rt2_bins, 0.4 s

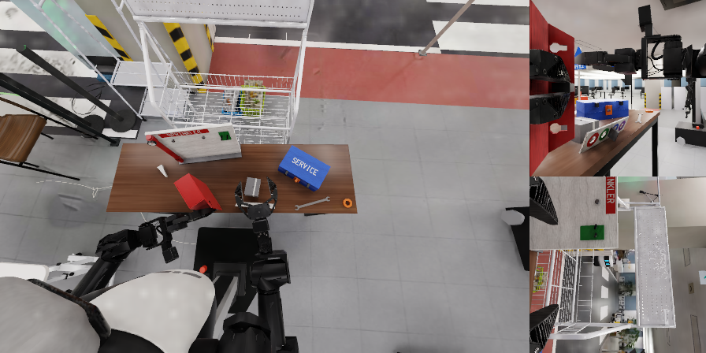R 406 -207 246, 98 20 1, 20 -98 0, 98. L 274 -39 180, 38 -92 -1, 0 1 -100, 12. Camera 240 -253 854, 26 0 -97, 2 -100 0

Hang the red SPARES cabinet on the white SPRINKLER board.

0 128 128 128 128 128 128 0 128 128 127 128 128 128 255
